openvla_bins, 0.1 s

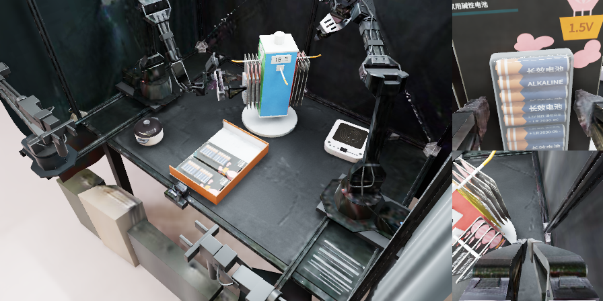R 334 -413 1260, -42 24 88, 72 -51 48, 0. L 58 -256 1300, 99 -9 8, 12 74 -66, 55. Camera 963, 0 -69 -73

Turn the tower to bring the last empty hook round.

128 128 128 128 128 128 0 127 128 128 128 128 128 255
